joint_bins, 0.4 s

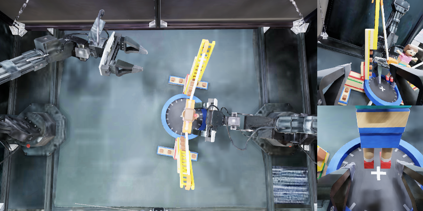R joints -7 -4 68 0 -43 0, 40 -101 85, 11 91 -39, 99 -12 0, 61. L joints 52 7 34 71 -69 -68, 210 49 235, -17 -98 -1, -91 16 39, 61. Camera 0 -7 853, 11 1 -99, 0 -100 -1

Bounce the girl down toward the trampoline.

129 88 149 130 146 127 255 128 128 128 128 128 128 252
